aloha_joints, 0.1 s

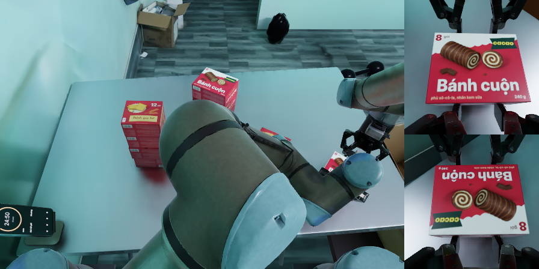R joints -103 -117 -114 -62 100 24, 399 -483 65, -33 27 -90, 62 78 0, 48. L joints -150 -137 -91 -19 99 -198, 308 -411 65, 33 -26 -91, -63 -78 0, 48. Camera -111 8 884, 61 -1 -79, 0 -100 0
[-2.615, -2.398, -1.589, -0.327, 1.731, -3.463, 0.55, -1.804, -2.045, -1.992, -1.081, 1.746, 0.416, 0.55]

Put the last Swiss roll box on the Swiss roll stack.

[-2.596, -2.370, -1.619, -0.323, 1.726, -3.450, 0.55, -1.778, -2.030, -1.984, -1.100, 1.756, 0.440, 0.55]
